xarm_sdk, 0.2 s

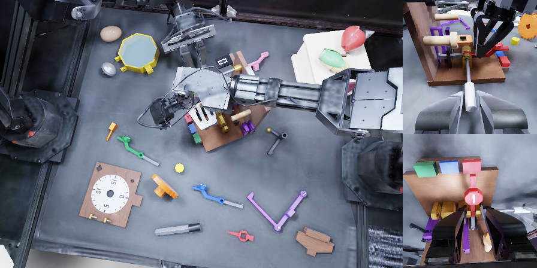R 105 7 54, 14 -16 -98, 86 51 4, 22. L 207 39 46, -83 -43 -36, -46 89 -1, 12. Camera -128 -18 718, 23 4 -97, 13 -99 -1
right.set_servo_cartesian([104.6, 7.4, 54.5, 177.4, 12.2, 120.1])
right.set_gripper_position(282)
left.set_servo_cartesian([206.5, 39.4, 45.7, -177.9, -68.6, -154.7])
left.set_gripper_position(158)

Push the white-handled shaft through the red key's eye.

right.set_servo_cartesian([102.6, 9.4, 64.4, 177.4, 12.1, 120.4])
right.set_gripper_position(293)
left.set_servo_cartesian([202.7, 36.9, 44.7, -178.5, -68.7, -154.5])
left.set_gripper_position(110)
